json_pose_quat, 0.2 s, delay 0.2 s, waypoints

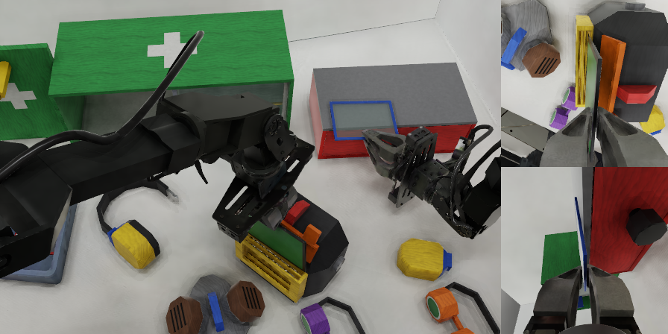R 425 -178 95, 84 53 -12, -16 2 -99, 4. L 231 3 184, -6 -13 -99, 72 -69 4, 3. Camera -104 59 826, 55 -4 -83, -7 -100 0
{"right": {"position": [0.425, -0.178, 0.095], "rotation": [0.596, -0.639, 0.391, -0.289], "gripper": 0.004}, "left": {"position": [0.231, 0.003, 0.184], "rotation": [0.046, 0.918, 0.390, -0.052], "gripper": 0.003}}

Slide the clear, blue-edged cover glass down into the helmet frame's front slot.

{"right": {"rotation": [0.594, -0.640, 0.392, -0.289], "gripper": 0.000}, "left": {"position": [0.232, 0.005, 0.177], "rotation": [0.041, 0.918, 0.390, -0.054], "gripper": 0.000}}
